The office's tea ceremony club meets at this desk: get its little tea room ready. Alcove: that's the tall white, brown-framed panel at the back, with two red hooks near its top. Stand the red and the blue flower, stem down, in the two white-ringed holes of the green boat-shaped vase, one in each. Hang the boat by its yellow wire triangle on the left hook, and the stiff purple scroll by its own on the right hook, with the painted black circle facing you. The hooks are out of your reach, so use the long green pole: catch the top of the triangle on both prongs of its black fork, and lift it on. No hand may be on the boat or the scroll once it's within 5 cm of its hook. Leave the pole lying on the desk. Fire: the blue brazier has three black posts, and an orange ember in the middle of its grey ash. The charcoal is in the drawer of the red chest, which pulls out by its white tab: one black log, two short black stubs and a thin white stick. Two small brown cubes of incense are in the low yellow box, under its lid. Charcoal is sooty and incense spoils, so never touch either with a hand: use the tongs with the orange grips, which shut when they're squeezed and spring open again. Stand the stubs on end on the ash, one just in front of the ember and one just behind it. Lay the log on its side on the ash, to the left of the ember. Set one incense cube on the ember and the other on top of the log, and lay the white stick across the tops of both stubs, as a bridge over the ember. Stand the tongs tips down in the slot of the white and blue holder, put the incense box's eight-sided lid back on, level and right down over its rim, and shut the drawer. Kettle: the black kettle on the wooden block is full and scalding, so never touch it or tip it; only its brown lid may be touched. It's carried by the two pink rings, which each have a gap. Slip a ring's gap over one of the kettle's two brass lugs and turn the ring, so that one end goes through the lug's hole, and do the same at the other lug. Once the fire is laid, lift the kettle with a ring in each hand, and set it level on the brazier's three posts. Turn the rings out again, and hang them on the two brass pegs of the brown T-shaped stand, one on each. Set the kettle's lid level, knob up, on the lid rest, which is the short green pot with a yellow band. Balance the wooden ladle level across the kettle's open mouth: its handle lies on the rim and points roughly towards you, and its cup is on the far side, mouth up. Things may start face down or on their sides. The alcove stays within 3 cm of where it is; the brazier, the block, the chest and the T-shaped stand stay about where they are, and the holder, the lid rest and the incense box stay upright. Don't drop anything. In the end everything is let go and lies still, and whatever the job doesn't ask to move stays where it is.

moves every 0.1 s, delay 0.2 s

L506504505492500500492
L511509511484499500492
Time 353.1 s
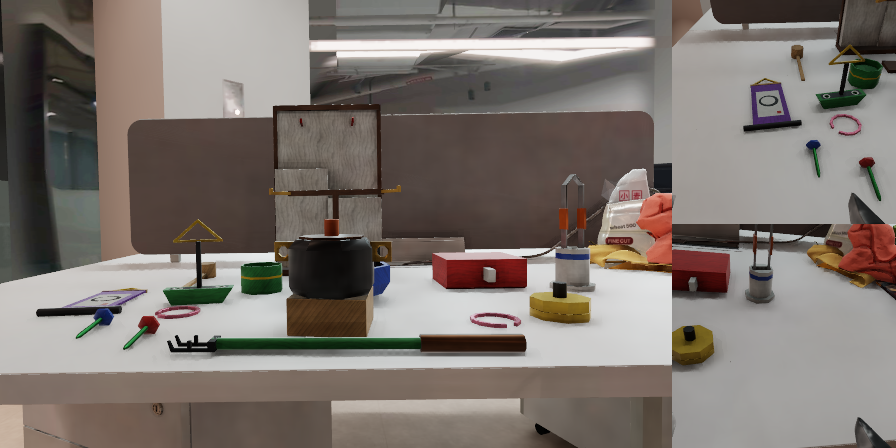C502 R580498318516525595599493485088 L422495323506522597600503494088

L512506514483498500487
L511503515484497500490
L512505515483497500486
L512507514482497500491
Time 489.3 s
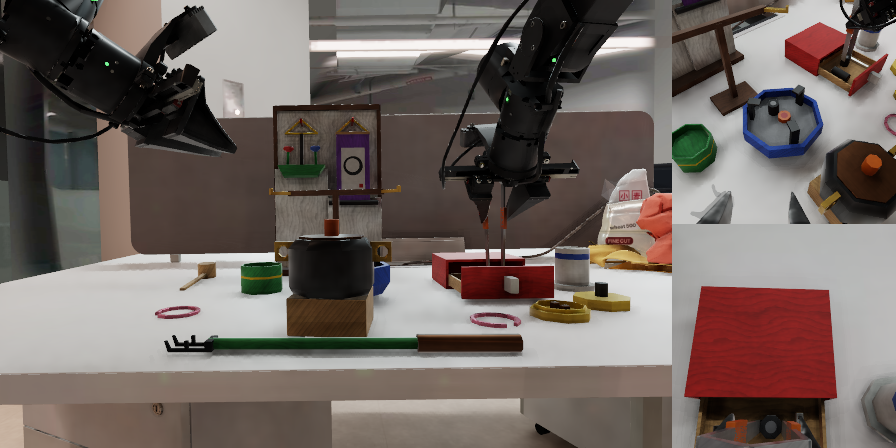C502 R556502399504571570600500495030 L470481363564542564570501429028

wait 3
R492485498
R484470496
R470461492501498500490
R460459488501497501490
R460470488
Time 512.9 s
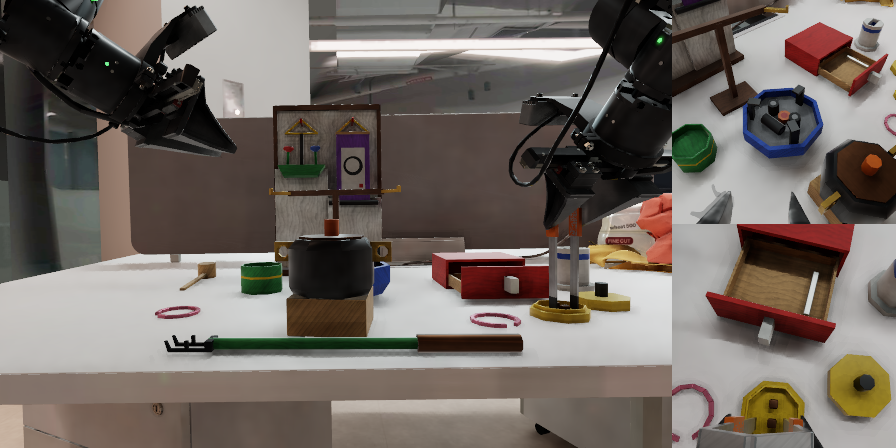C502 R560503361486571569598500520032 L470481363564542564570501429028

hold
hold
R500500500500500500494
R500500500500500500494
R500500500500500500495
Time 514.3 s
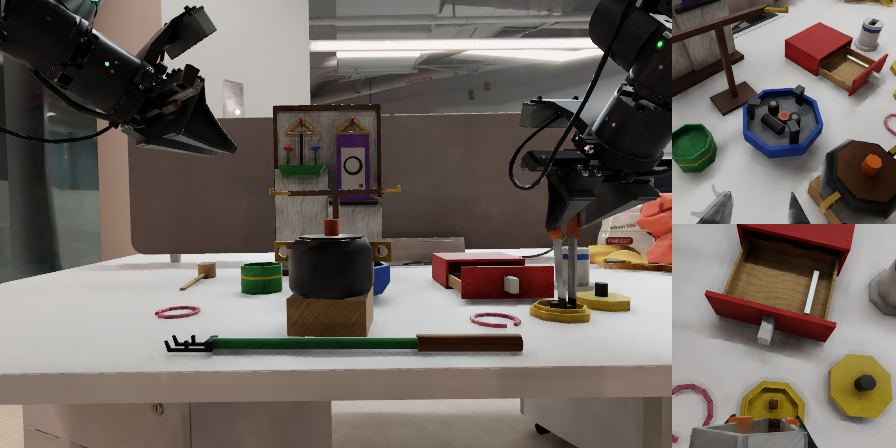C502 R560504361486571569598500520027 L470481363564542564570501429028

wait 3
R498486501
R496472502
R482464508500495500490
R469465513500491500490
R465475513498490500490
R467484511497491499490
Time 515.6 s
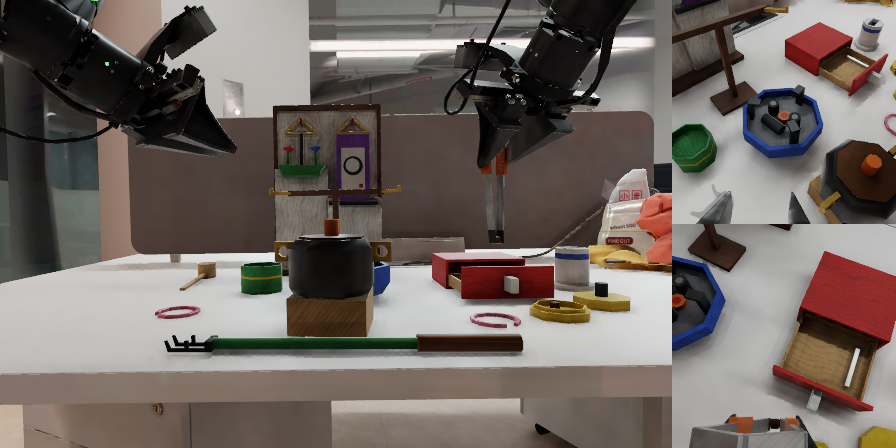C502 R543485371475570567594500535027 L470481363564542564570501429028

R468493512499490500490
R466495513499490500490
R467497512499490499490
R467500512499490499490
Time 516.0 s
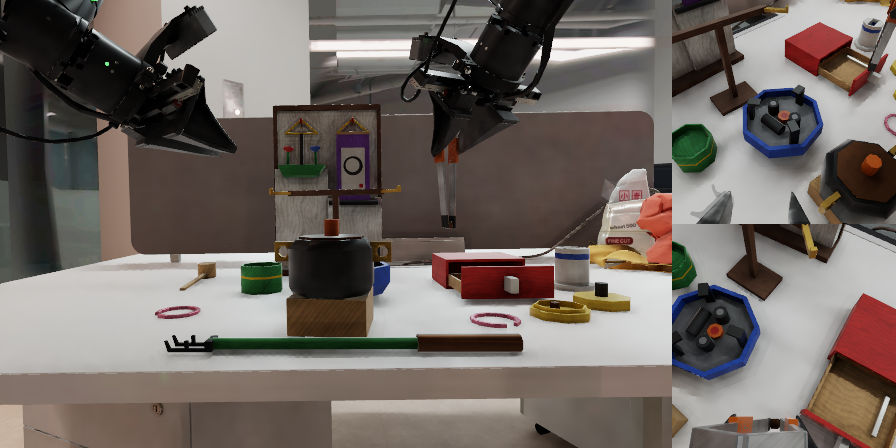C502 R531482377467570563589500546027 L470481363564542564570501429028

R467502513499490499490
R468504512499490500490
R469507511499491500490
R471508511499491500490
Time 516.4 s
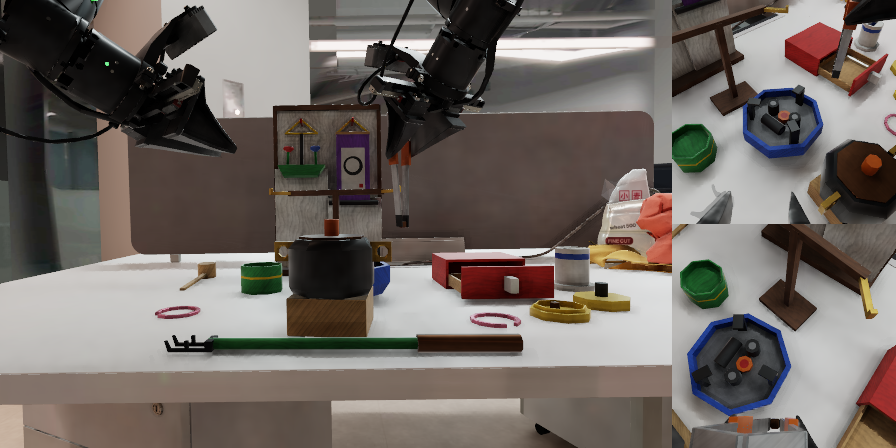C502 R518482384460570558582500557027 L470481363564542564570501429028

R475508509499492500490
R480507506499494500490
R488503502499496500490
R492505500
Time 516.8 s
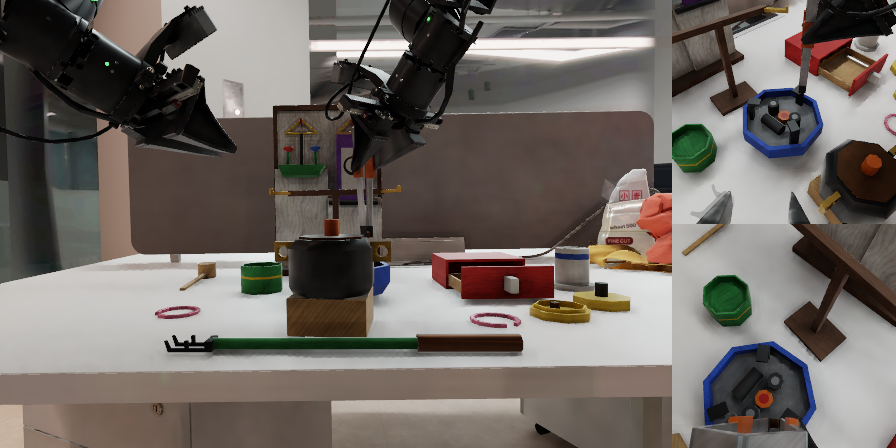C502 R508485389454571554576500565027 L470481363564542564570501429028

R494507500500498500490
R493508501
R493507501500498500490
R494506501
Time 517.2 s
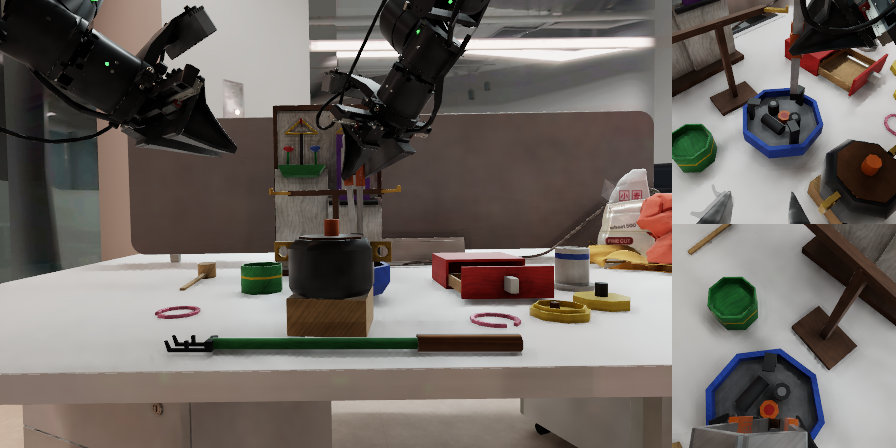C502 R505488390452571552574500567027 L470481363564542564570501429028

R494505501500498500490
R494503501
R494502502
R495501501
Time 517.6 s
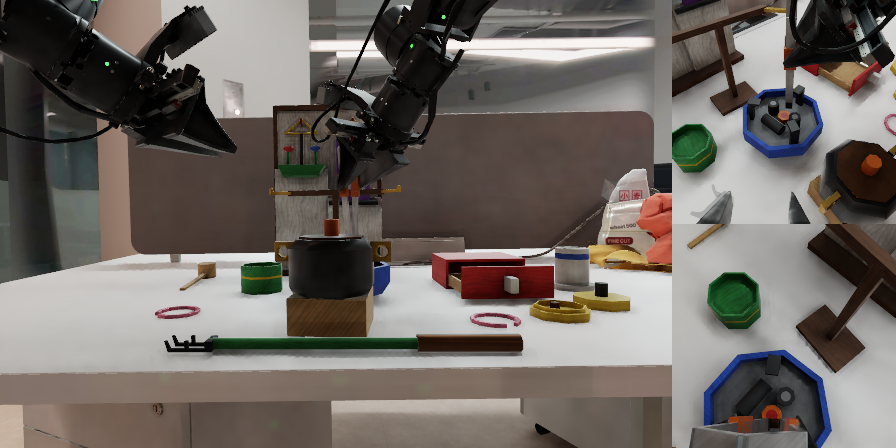C502 R504491391452572551573500568027 L470481363564542564570501429028

R497499500
R497497499
R498497499
R498497499
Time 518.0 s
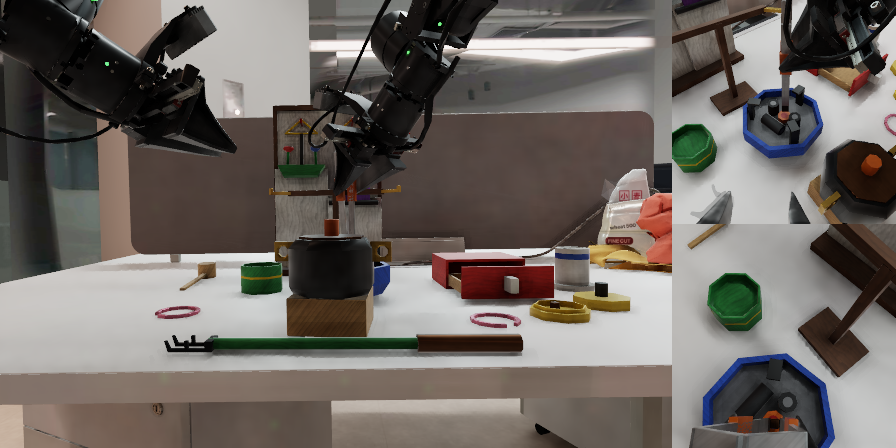C502 R503492391452571551573500569027 L470481363564542564570501429028

R498497499
R499498499
R499498499
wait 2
R500500500
R500502500501499500490
R500504499
R500506499
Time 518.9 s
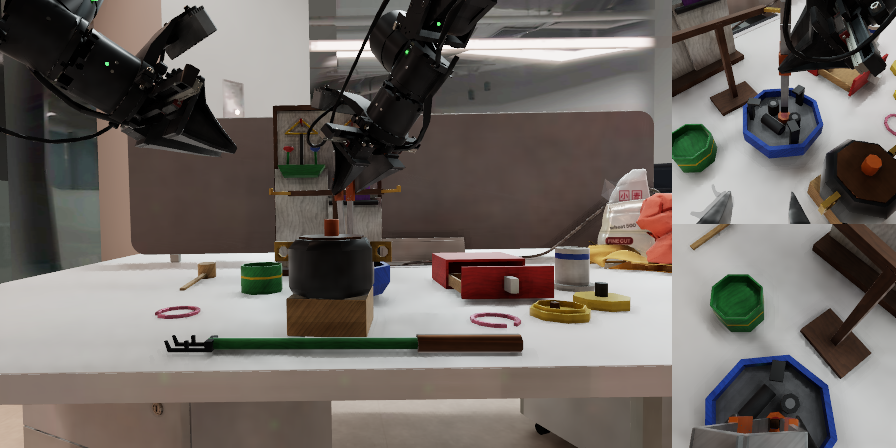C502 R502492391451571551572500569027 L470481363564542564570501429028

R500505500
R500506500
R500504500
hold
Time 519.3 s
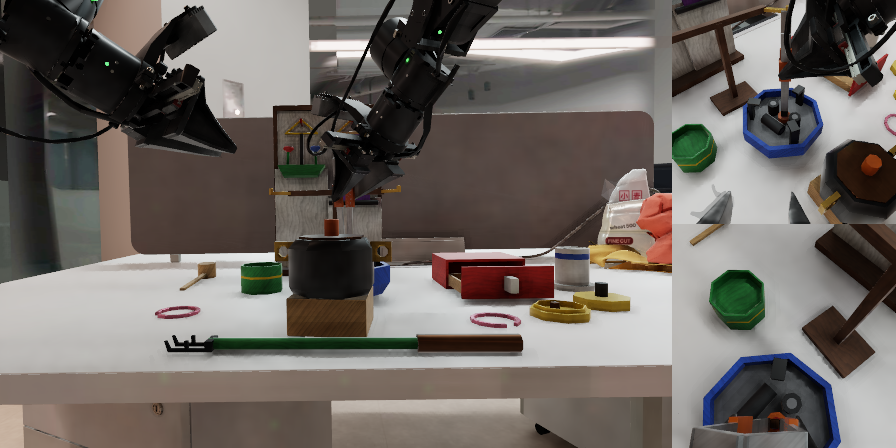C502 R502495391451571551572500570027 L470481363564542564570501429028

hold
hold
R501500500501500499509
hold
hold
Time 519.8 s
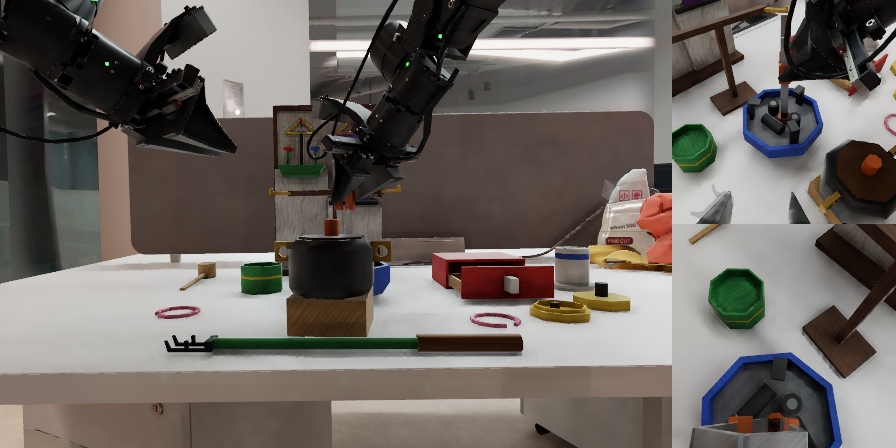C502 R502495391451571551572500570027 L470481363564542564570501429028

hold
hold
hold
hold
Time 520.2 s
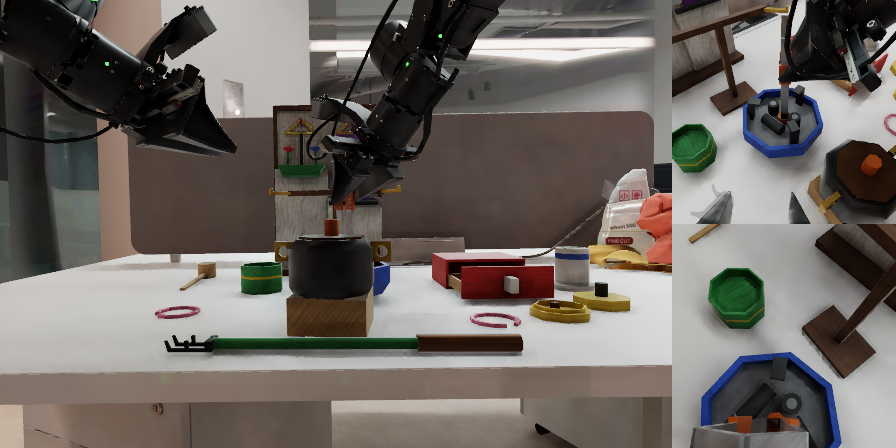C502 R502495391451571551572499570028 L470481363564542564570501429028

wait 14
R500500500500500500509
hold
hold
hold
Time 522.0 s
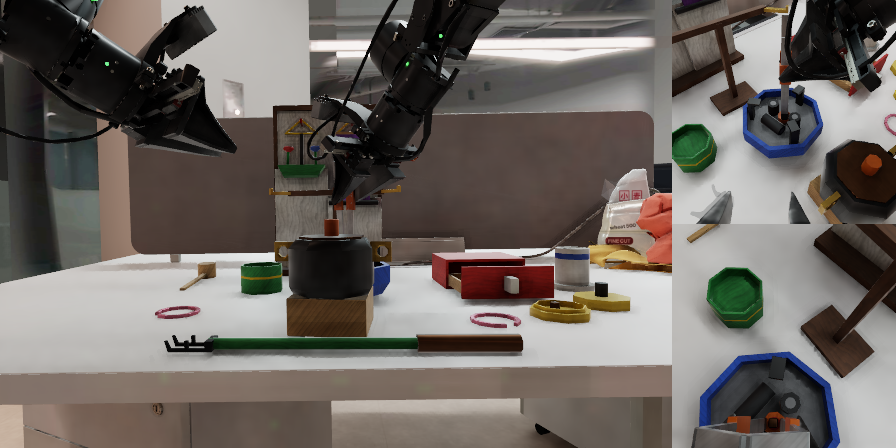C502 R502495391452571551572499570029 L470481363564542564570501429028

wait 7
R500490500
R500481499
R510472495499503500500
R520470490499506500500
R530481487499509500500
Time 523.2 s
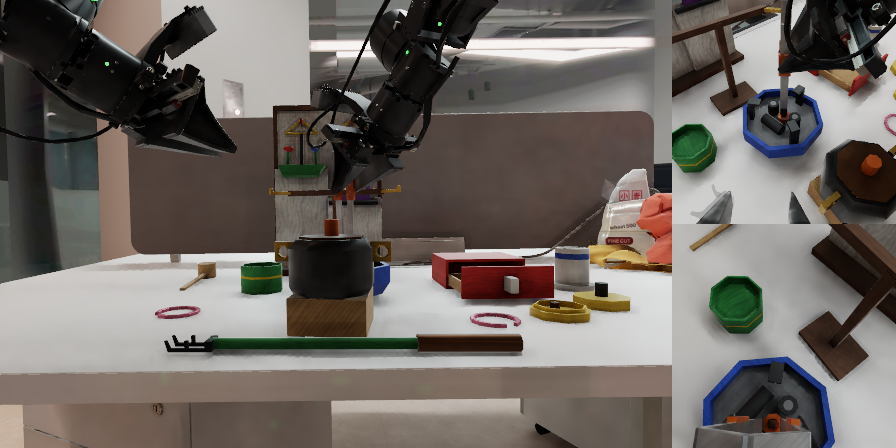C502 R502491391452571552572498569029 L470481363564542564570501429028

R536495486499512500500
R534504487498512500500
R533504489499511501500
R533503488500511501500
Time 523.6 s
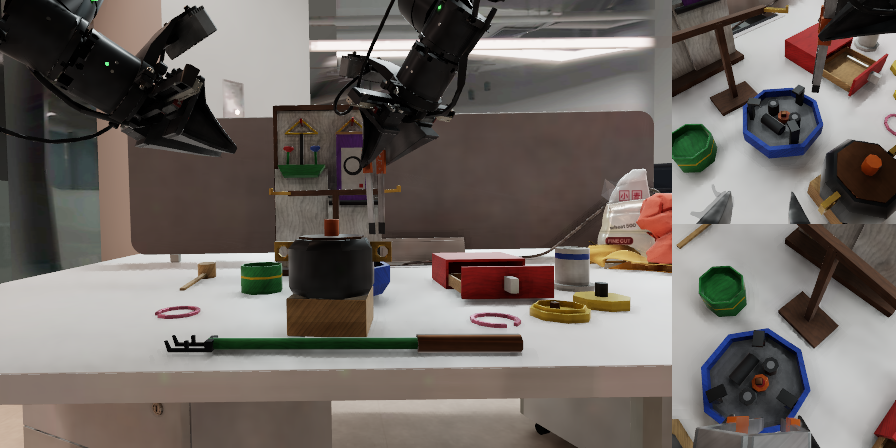C502 R514484385458571556579498561029 L470481363564542564570501429028

R532504489500511501500
R533507489500511501500
R534509489501511500500
R532509489501511500500
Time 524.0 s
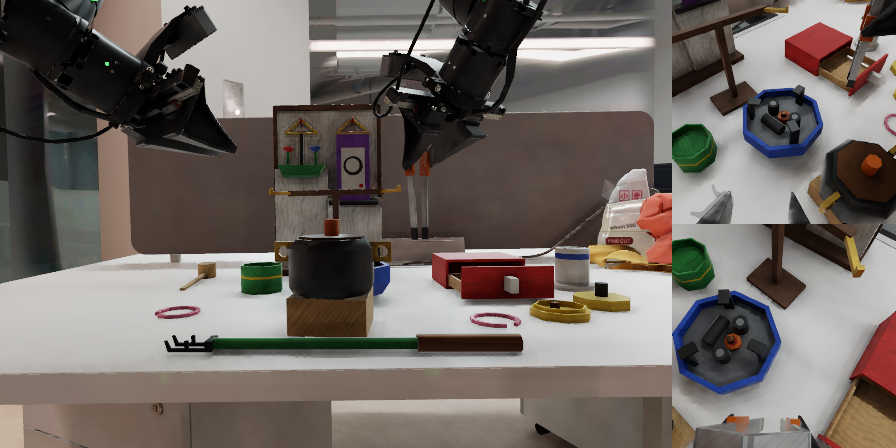C502 R526486379466571561587499550029 L470481363564542564570501429028

R531510490501511501500
R532512489500511501500
R532513490500511501500
R530513490500510500500
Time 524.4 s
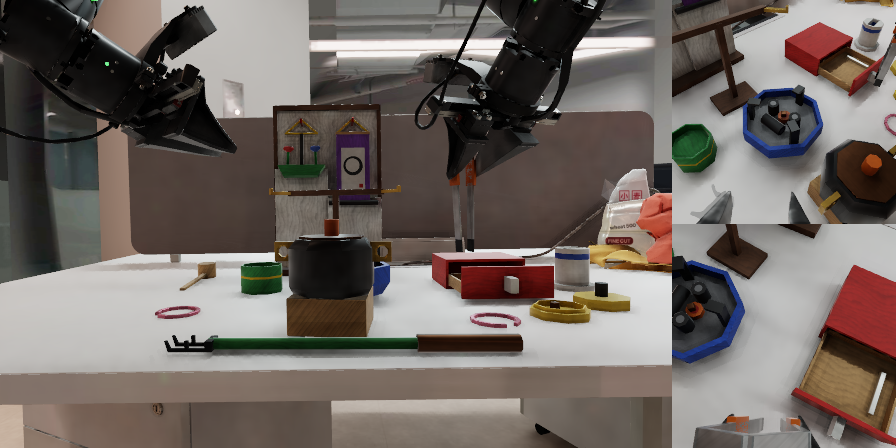C502 R538489373474571565592499538029 L470481363564542564570501429028

R526513491500509500500
R522512493500507500500
R516508496500505501500
R513507497500505501500
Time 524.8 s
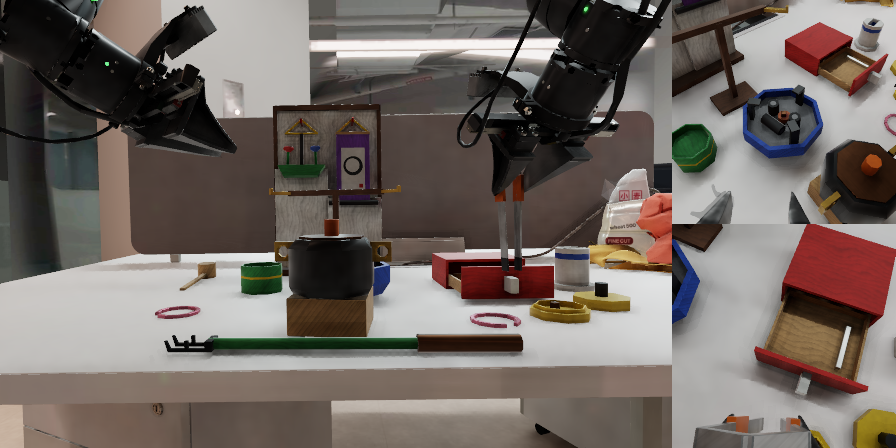C502 R549494368482571568596499527029 L470481363564542564570501429028

R510508497500504501500
R510509497500504500500
R509507498500503500500
R507505499500503500500
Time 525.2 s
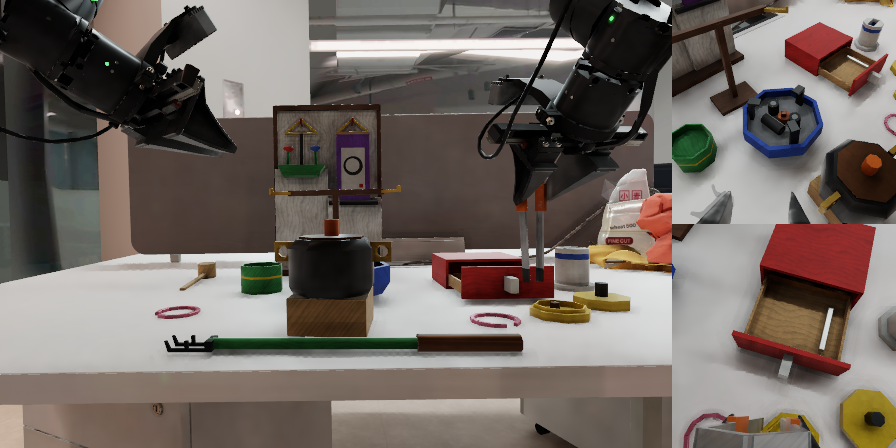C502 R554497366485571569598499522029 L470481363564542564570501429028

R507505499
R507506499500503500500
R507506498
R505505499
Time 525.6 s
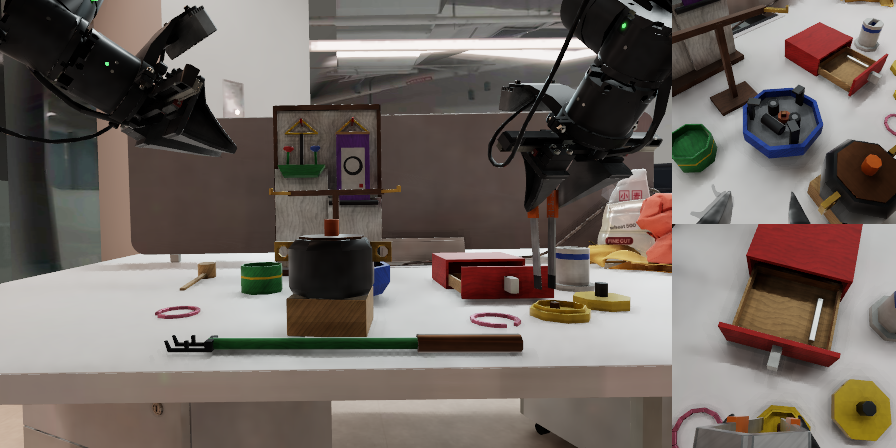C502 R557499365487571569598499519029 L470481363564542564570501429028

R503503500
R501502501
R500502501
R500502501
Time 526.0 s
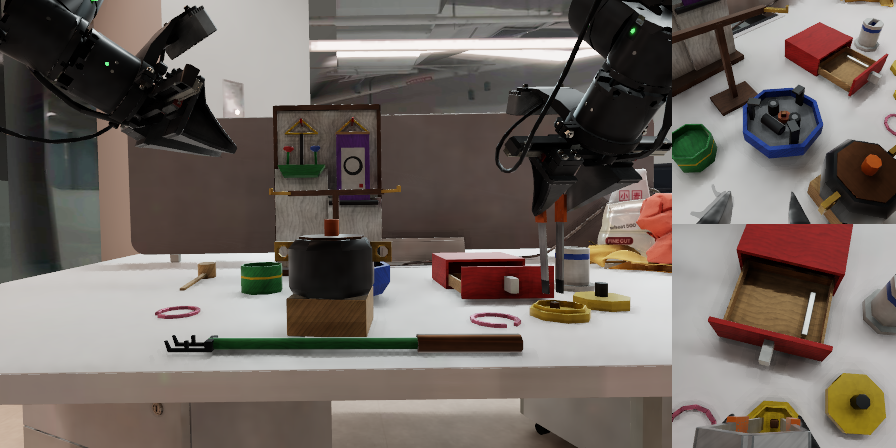C502 R558500365488571570598499518029 L470481363564542564570501429028

R500502501
hold
hold
hold
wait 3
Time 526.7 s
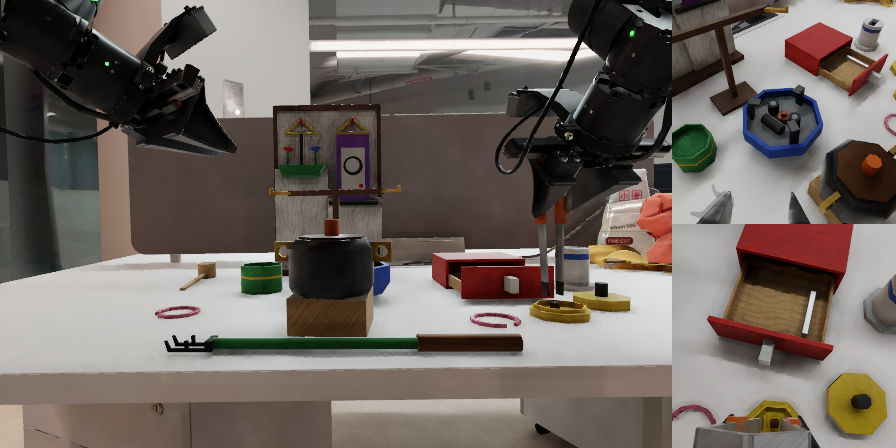C502 R558500365488571570598499518029 L470481363564542564570501429028

R501501500
R501502500500501500500
R502504500
R502506499
R501509499
R501509499
R501509499
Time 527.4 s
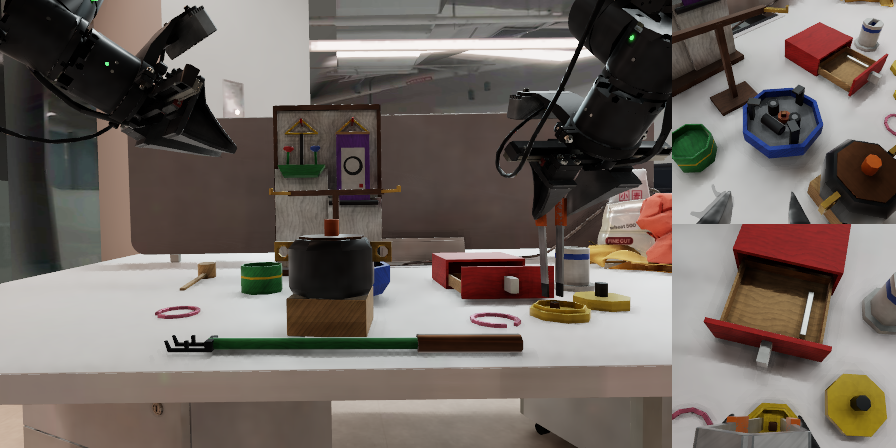C502 R559501365488570570599499517029 L470481363564542564570501429028

R501507499
R500504499
R500502499
R500502499
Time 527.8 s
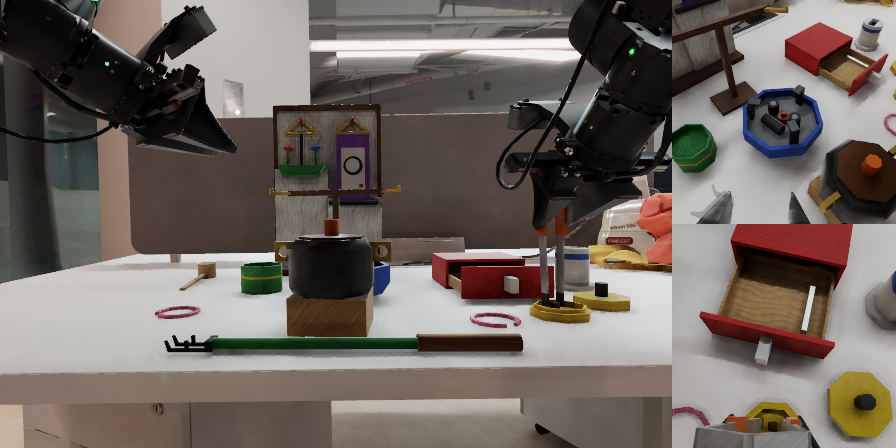C502 R559503365488570570599499517029 L470481363564542564570501429028

R501502499
R501502499
R500502499
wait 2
R500500499499500500505
hold
R500500499499500500490
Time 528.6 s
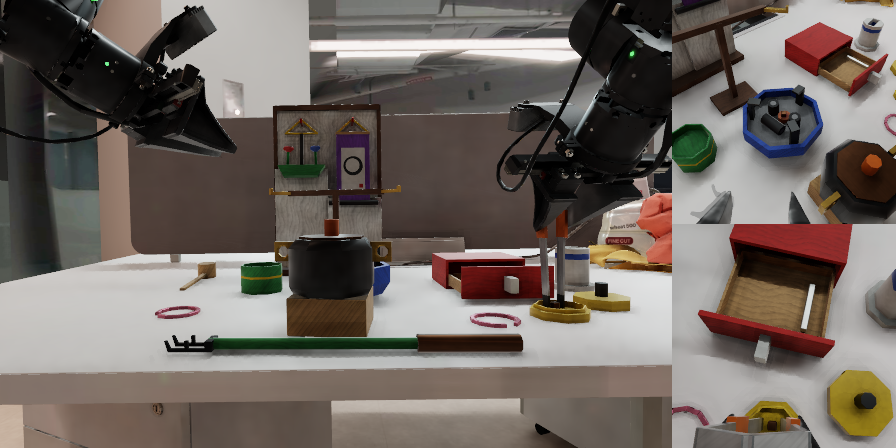C502 R559504365489571570599499517029 L470481363564542564570501429028

hold
R500500500500500500490
R500500500500500500490
R500500500500500500490
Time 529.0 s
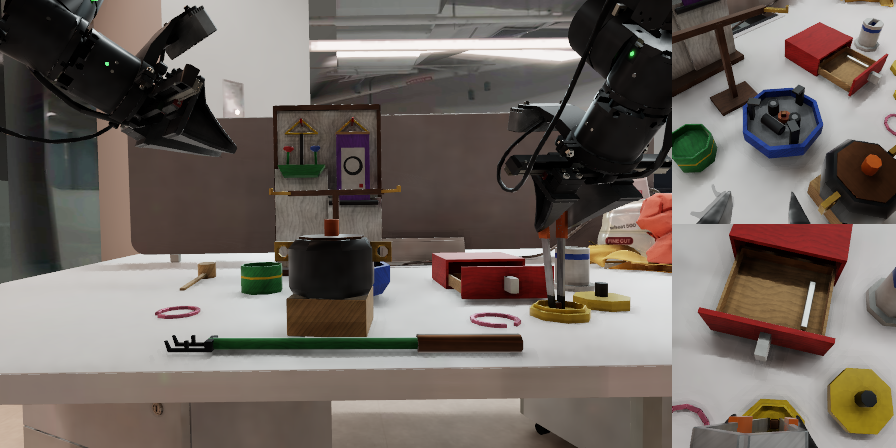C502 R559504365489571569599499517027 L470481363564542564570501429028

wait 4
R493489503
R485478506
R474481510500501500490
R469490511500503500490
